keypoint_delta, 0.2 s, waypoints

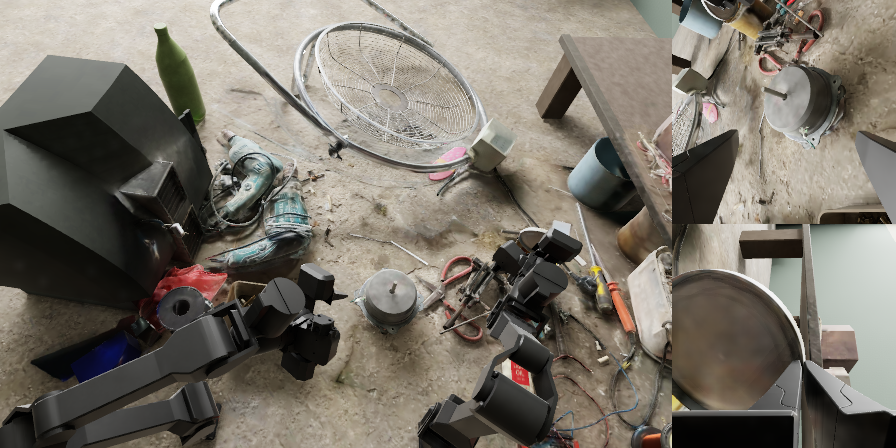R 468 705 422, 58 5 81, 4 -100 4, 1. L 20 679 248, 71 58 39, -19 70 -68, 69. Camera 898, 2 84 54, 100 -3 0

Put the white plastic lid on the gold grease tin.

R494512490500496500500504500 L499501499500502500503493504
